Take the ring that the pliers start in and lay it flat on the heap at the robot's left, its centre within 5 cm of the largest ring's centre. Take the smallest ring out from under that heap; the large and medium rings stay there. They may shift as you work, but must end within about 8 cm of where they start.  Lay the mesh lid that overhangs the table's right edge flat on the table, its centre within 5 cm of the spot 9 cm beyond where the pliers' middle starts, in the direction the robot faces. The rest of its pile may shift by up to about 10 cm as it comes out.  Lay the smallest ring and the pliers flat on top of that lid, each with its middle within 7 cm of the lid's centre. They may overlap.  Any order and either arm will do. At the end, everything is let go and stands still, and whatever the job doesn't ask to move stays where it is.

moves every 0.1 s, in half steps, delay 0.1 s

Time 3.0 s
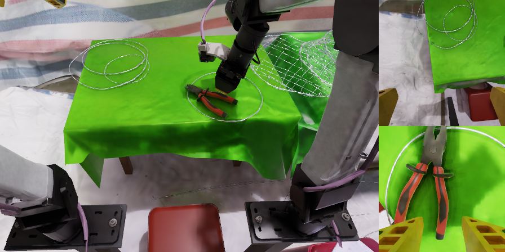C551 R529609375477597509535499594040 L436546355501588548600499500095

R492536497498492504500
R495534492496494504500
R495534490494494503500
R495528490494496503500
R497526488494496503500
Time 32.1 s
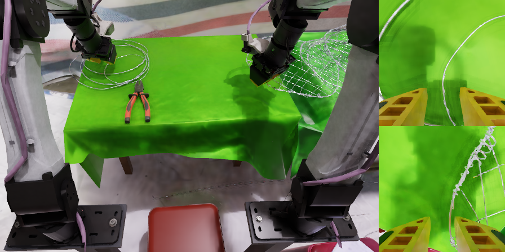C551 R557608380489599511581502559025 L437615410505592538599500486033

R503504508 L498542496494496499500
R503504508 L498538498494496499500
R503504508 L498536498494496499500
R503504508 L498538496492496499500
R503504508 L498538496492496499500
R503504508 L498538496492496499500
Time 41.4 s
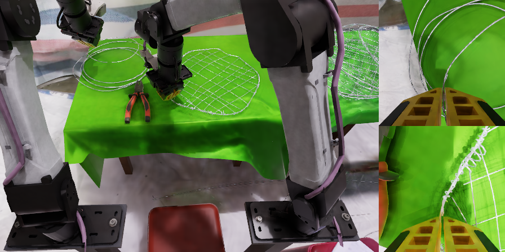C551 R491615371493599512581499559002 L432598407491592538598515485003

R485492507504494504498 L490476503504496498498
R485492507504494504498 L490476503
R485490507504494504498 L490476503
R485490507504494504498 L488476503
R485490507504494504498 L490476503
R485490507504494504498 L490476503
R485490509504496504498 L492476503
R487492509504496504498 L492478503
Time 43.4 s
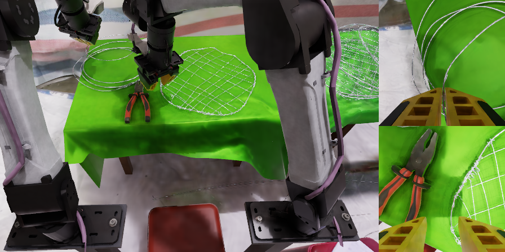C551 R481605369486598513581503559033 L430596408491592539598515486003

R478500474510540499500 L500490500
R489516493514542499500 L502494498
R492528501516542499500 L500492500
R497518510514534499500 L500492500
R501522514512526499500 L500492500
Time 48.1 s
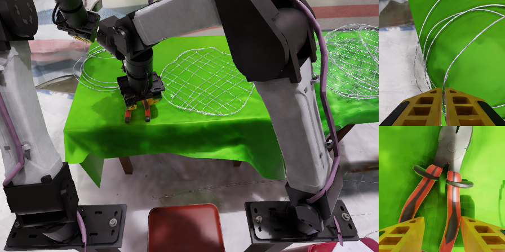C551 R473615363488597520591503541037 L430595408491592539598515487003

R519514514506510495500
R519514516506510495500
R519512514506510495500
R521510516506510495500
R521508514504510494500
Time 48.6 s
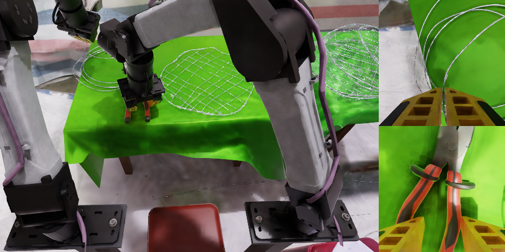C551 R473617363488597520591503541037 L430595408491592539598515487003

R521506514504510494500
R521504514504510494500
R521504514504510494500
R519504514506510495500
R519504514504510494500
R521504514504510494500
R521504514504510494500
R521502514504510494500
R519502514506510495500
R519502514506510495500
R519502514504510494500
R521502514504510494500
R521502514504510494500
R521502514504510494500
R521502514504510494500
R519502514504510494500
R519502512504510494500
R519502512504510494500
R519502514504510494500
R521502514504510494500
R521502514504510494500
R519502514504510494500
R519502512506510495462
R519502512504510494462
R519502512504510494483
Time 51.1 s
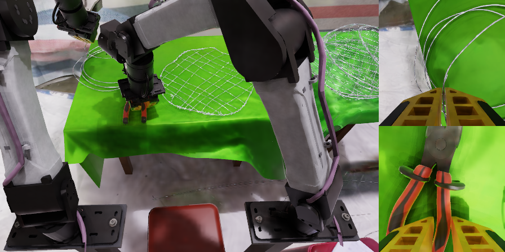C551 R473617363488597520591503541016 L430595408491592539598515487003

R523502514504510494485
R521502512504510494485
R521502512504510494485
R521502512504510494490
R521502512504510494490
R521502512504510494490
R519502510504508494490
R519504510504508494490
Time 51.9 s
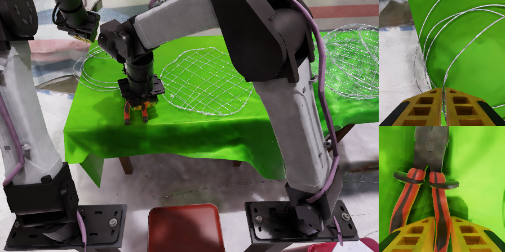C551 R473617363488597521592503540016 L430595408491592539598515487003

R519502510504508494490
R519502510504508494490
R519504510504508494490
R519502510504508494490
R519502510504508494490
R519502510504508494490
R519502510504508494490
R519502510504508494490
R519502510504506494490
R517502507504506494490
R517502507504506494490
R517490507504506494490
R517478507504504494490
R517448507504504494490
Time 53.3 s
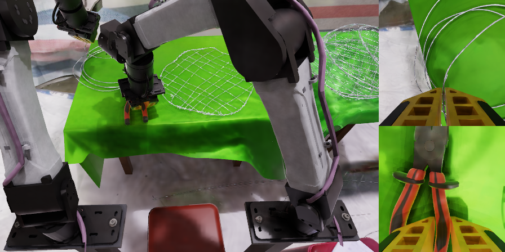C551 R474617363488597521592503539016 L430595408491592539598515487003

R517418507504504494490
R513416509504504496490
R515396517508502503490
R524382522510502505490
R522390520509502507490
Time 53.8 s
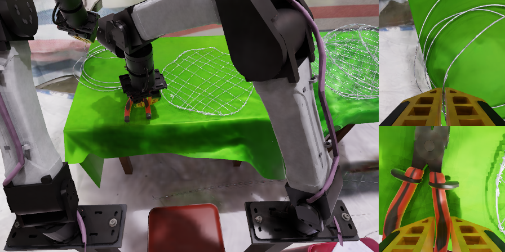C551 R478612362495598518593498537016 L430595408491592539598515487003

R540398527511500509490
R556414531513498509490
R574430530511496509490
R582444529509496509490 L512502499
R576450530509494509490 L522504496
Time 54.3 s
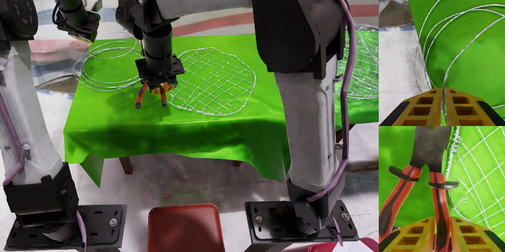C551 R492604367497598518594497534016 L430595408491592539598515487003

R567452534511492513490 L531506495
R536450527513492513490 L525506494
R538450527513490513490 L549506492
R544450530513490513490 L565504489
R560454531513490513490 L583506487
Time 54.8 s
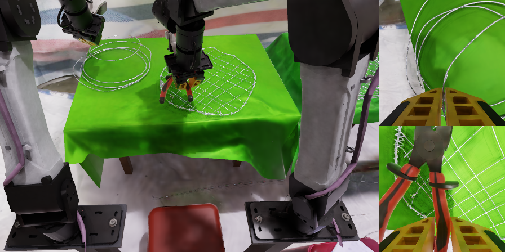C551 R506604370497598517594497535016 L436597406493593537598513486003

R546454528513494513490 L563502493
R546454530515492513490 L559500495506496502498
R545454532515490513490 L561504493506494502498
R560456531515490511490 L573506488506492504498
R542454530513492511490 L559504493506494502498
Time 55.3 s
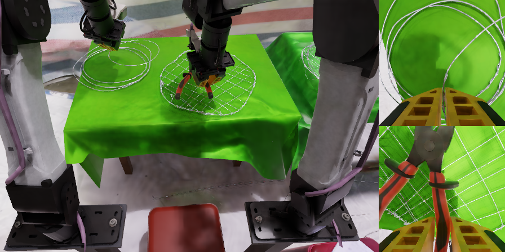C551 R520604373496599517594499534016 L451599403493593537598513485003

R546456530515492509490 L563502493506494502498
R550456530515490509490 L561504491506494502498
R562456531515490511490 L569506488506492504498
R546456530515492509490 L555506491504494502498
R548456530515492509490 L561506489504494502498
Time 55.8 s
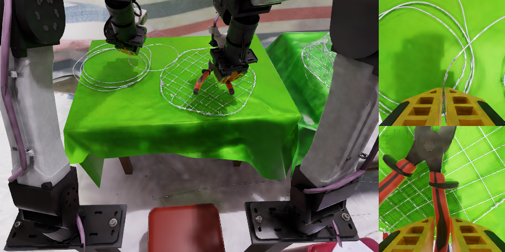C551 R535603378496598517595498532016 L466600401493592538598514484003

R548458530515488509490 L561508489504494502498
R560458531515488509490 L571512488504492504498
R548458528515492509490 L555514491504494504498
R546458528515490507490 L561518491502494504498
R546458530515488507490 L561524491502492504498
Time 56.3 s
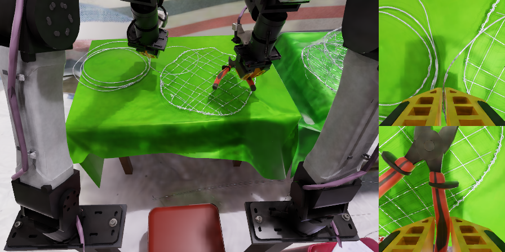C551 R548603381495598517595499532016 L479600398494592539598513484003

R555458535515488509490 L571528490499492506498
R553458535515492507490 L581536489499494506498
R537458533513492507490 L577540488498494506498
R516462529511490507490 L561540489498494506498
R502468524511488507490 L539534491498492506498
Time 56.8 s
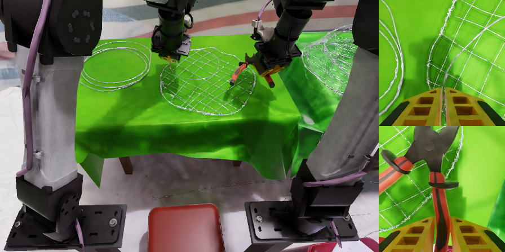C551 R560601384495598519595499533016 L495603396495591540598513484003

R496474520509490507490 L522538496497492508498
R495474516507492507490 L512544497499494508498
R493476515507494507490 L508548499499494508498
R491474517507494507490 L508548499499496508498
R491474517509496507490 L508550499499496508498
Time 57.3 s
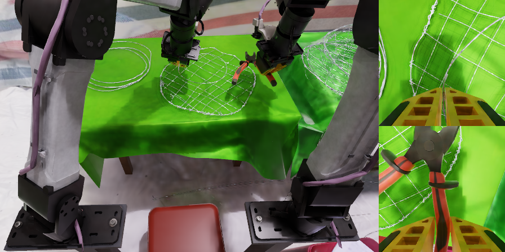C551 R560601384494598519594499535016 L498605396494591540598512486003

R491472517509496507490 L504548496497498508498
R491472517509496507490 L500550496497498508498
R491472517509496507490 L496550496497498508498
R491472517509496507490 L496552496497498508498
R491472517509496507490 L496550496497498508498
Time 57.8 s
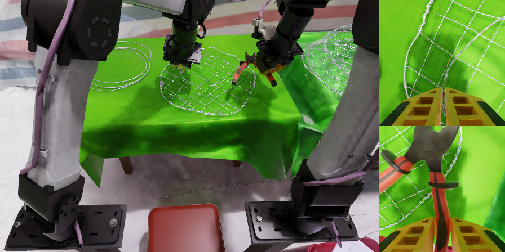C551 R560601384494598519594499535016 L499608397494591541598512487003

R491474517509496507490 L497544494497498508498
R495480512508498505490 L495538494497498508498
R498486506504498502490 L497536494497498508498
R500490504 L494534496497498508498
R500490504 L495534494497498508498
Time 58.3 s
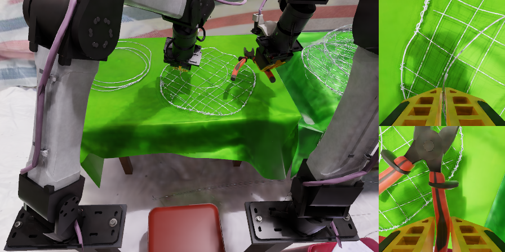C551 R559599386491597521593500537016 L499609397494591541598512487003

R500490502 L497534494497498508498
R500492502 L495534494497498508498
R500492502 L495534494497498508498
R500492502 L495534494497498508498
R500492502 L495534494497498508498
R500492502 L495534494497498508498
R500492502 L497530494495498508498
R500492502 L498526496497498508498
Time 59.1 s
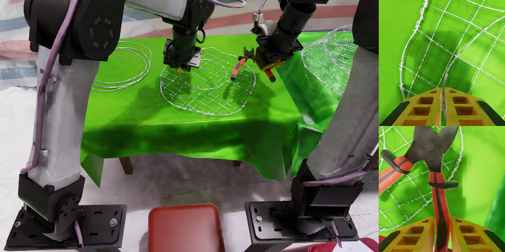C551 R559599386491597521593500537016 L499611396493591540598513487003

R500492502 L498522496498498506498
R500492502 L498518496498500506498
R500494502 L500518496
R500494500 L500518496
R500496500 L500518496
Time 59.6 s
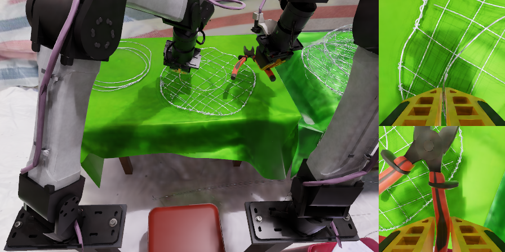C551 R559599386491597522593500537016 L499612396493591540598514487003

R500496500 L500518496
R500496500 L500516496
R500496500 L500514496
R500496500 L500510498
R500496500 L498504500
L498504500
R500496500 L498504500
L498504500500498502516
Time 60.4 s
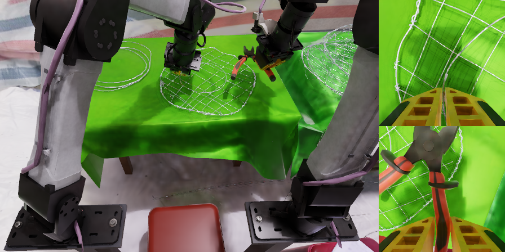C551 R559599386491597522593500537016 L499613396492592539598515487003

L498504500500498502516
L498504500500498502512
hold
hold
hold
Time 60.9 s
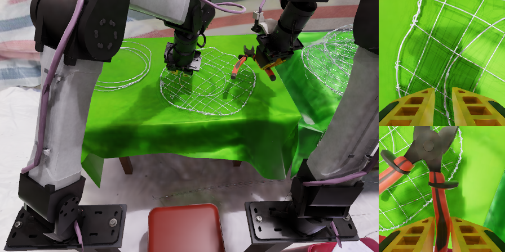C551 R559598386491597522593500537016 L498613396491592539598515487017

R494502499 L500488500
R488504501 L502472500
R472506502 L496442498
R457508504500500502490 L488418497502502498500
R455510504 L485420493
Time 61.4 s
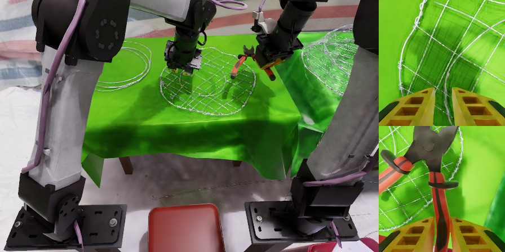C551 R557598386490597522593501538016 L499610396490592538598516487017

R451512508 L461414487506504497500
R449516512 L443410485513504493500
R445518513500506502490 L429412480513506491500
R441520515 L417426483515506489500
R444524517498506500490 L421438485515510487500
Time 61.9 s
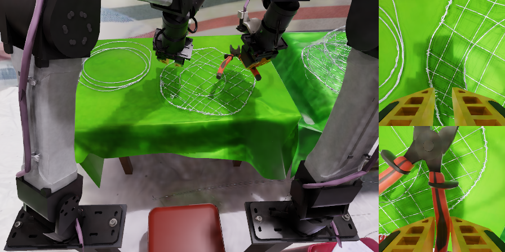C551 R546598386488597522592502539016 L489599392491591541598515488017

R444530519498506500490 L423448483515512485500
R462532517496506498490 L453456492513512487500
R467536515496508498490 L454454494517512487500
R467536515496508496490 L450452494519514488500
R456536516496506496490 L433452482517514485500
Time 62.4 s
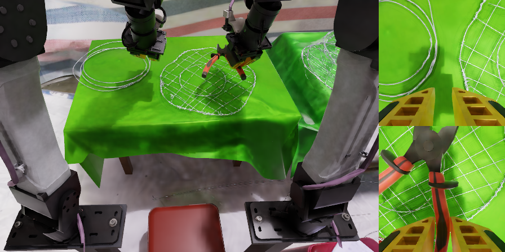C551 R538599387487597522592504538016 L475595388495589545598512487017

R465534515498504496490 L448452494517512487500
R469536515 L452448496519512488500
R473540516498506498490 L453452490519516488500
R468546517498506498490 L437454481517516487500
R473542516498504496490 L451456488517512489500
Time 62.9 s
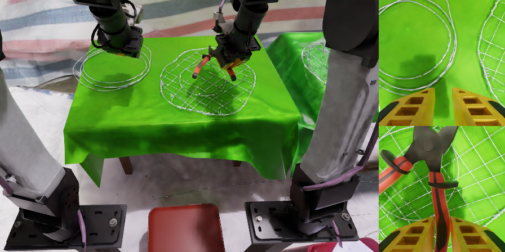C551 R531601388486597521592505538016 L461590384500587550599507487017

R481544514 L453452490519514490500
R489546515500504496490 L453456488519518490500
R493552515500506496490 L442454479519518488500
R495552512498504496490 L453458486519514490500
R498556506496504496490 L465458487519516492500
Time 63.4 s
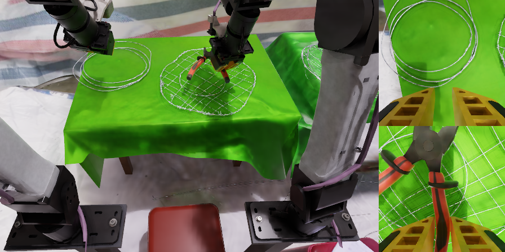C551 R528604390485596523592505538016 L446584381504583555599504488017

R500556500495502494490 L473462488519518492500
R500558498495502494490 L469464487517518491500
R502556496493502493490 L465462487517514491500
R502554496495502494490 L479464490517516493500
R502552496495502494490 L491466491515516493500
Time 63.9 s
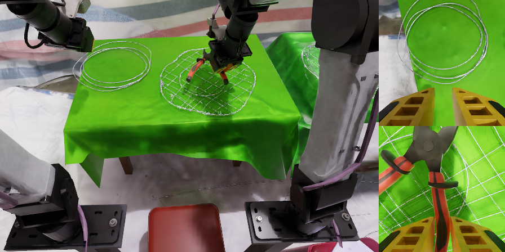C551 R528606390485596523592505538016 L438582380509581559599501484017

R502550496495502494490 L495468490514514495500
R502546498495502494490 L497470490512514495500
R502548498495502494490 L495470490512512495500
R502548496495502494490 L495470490512512495500
R502548496495502494490 L493470489512510495500
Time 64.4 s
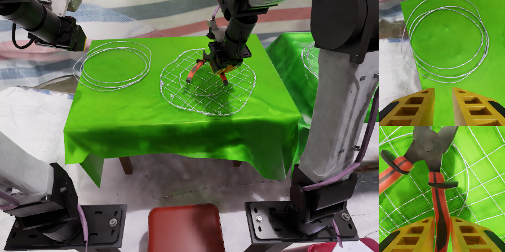C551 R528607390485596524592505538016 L435581379512579560598499482017

R502548494493502493490 L497470492512510497500
R502546494493502493490 L501470492512510497500
R502546494493502493490 L506470495512510497500
R502544494495502494490 L508470495512510497500
R502544496495502494490 L508470497512508497500
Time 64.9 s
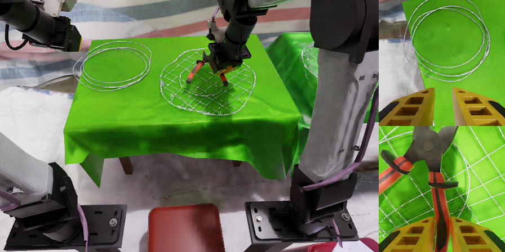C551 R528608390486596523592505538016 L434580378513579560598499481017

R502538494494502496490 L506472497512508499500
R500528496496502496490 L506472497510508499500
R500524498 L506472495510508499500
R500524496 L506472495510508499500
R500524496 L506472497512506499500
